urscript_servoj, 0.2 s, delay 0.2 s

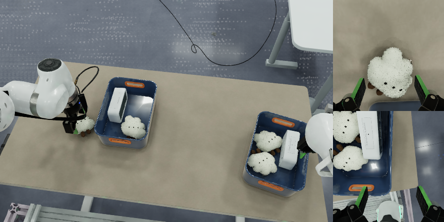R joints 5 -26 -18 -143 -7 116 7, 383 -504 173, 0 0 -100, -22 -97 0, 89. L joints -19 1 11 -137 -2 138 -94, 495 337 40, 0 1 -100, 100 -2 0, 89. Camera -84 -86 1064, 55 7 -83, 13 -99 0
servoj([0.0893, -0.4570, -0.3058, -2.5002, -0.1307, 2.0216, 0.1220]) # right
rq_move(0) # right
servoj([-0.3343, 0.0109, 0.1950, -2.3921, -0.0364, 2.4138, -1.6356]) # left
rq_move(0) # left

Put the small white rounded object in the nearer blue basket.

servoj([-0.3335, 0.0727, 0.1917, -2.4010, -0.0597, 2.4828, -1.6233]) # left
rq_move(115) # left
